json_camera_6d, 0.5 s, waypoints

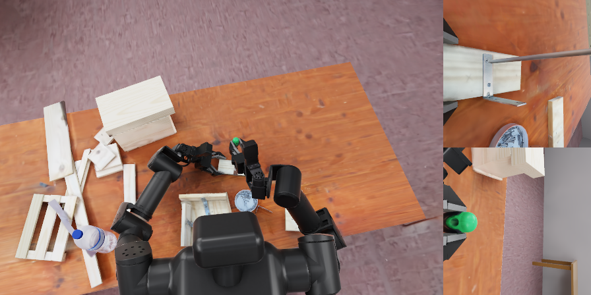R 55 -11 1085, -30 -62 72, 94 -29 15, 25. L 3 81 1286, 83 31 47, -12 91 -40, 64. Camera 1226, -2 -41 -91
{"right": {"position": [0.055, -0.011, 1.085], "rotation": [-0.121, -0.729, -0.673, 0.945, -0.293, 0.147], "gripper": 0.025}, "left": {"position": [0.003, 0.081, 1.286], "rotation": [0.549, -0.273, -0.790, -0.119, 0.910, -0.397], "gripper": 0.064}}

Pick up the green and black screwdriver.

{"right": {"position": [0.061, -0.019, 1.079], "rotation": [-0.264, -0.654, -0.709, 0.751, -0.601, 0.275], "gripper": 0.000}, "left": {"position": [0.003, 0.081, 1.286], "rotation": [0.547, -0.269, -0.793, -0.128, 0.909, -0.397], "gripper": 0.024}}
